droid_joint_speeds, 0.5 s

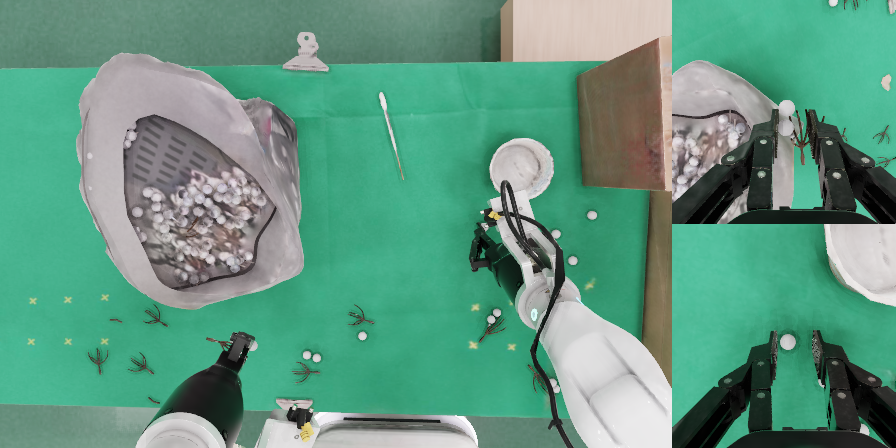R joints -89 87 93 38 -116 -57 114, 541 -73 37, 27 7 -96, 30 -95 2, 29. L joints 46 -54 -66 -80 75 79 -16, 401 280 251, 4 3 -100, -92 39 -2, 24. Camera 625 126 889, -10 6 -99, 2 -100 -6

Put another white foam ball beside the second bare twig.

[-0.06, 0.07, 0.01, -0.19, 0.01, 0.10, -0.11, 0.95, 0.00, 0.00, 0.00, 0.00, 0.00, 0.00, 0.00, 0.98]
